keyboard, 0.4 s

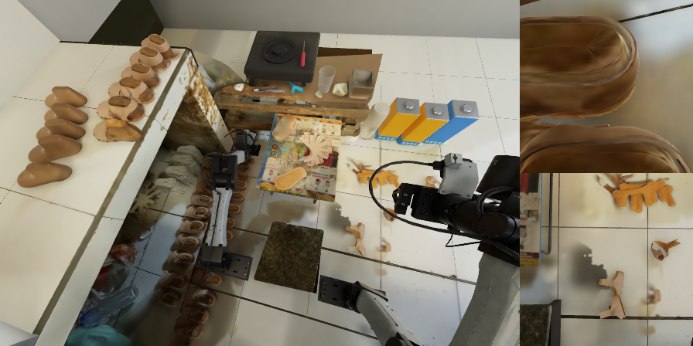R 326 480 114, 10 89 45, 97 0 -22, 98. L -168 995 590, 12 74 67, 93 14 -33, 97. Camera 1036, -10 92 37, 99 11 0

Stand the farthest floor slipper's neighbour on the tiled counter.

L> r1 w1 x42
